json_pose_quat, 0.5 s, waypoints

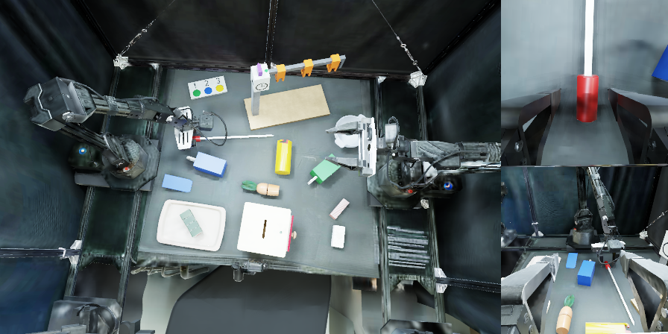R 3 -165 330, 0 100 6, 100 0 3, 65. L 116 255 15, 4 -24 -97, -99 -15 -1, 46. Camera -275 21 1054, 27 2 -96, 7 -100 0
{"right": {"position": [0.003, -0.165, 0.330], "rotation": [0.509, -0.477, -0.492, -0.521], "gripper": 0.065}, "left": {"position": [0.116, 0.255, 0.015], "rotation": [0.076, 0.752, -0.648, 0.094], "gripper": 0.046}}

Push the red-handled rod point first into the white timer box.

{"right": {"position": [0.003, -0.165, 0.331]}, "left": {"position": [0.114, 0.255, 0.015], "rotation": [0.077, 0.749, -0.652, 0.093], "gripper": 0.003}}
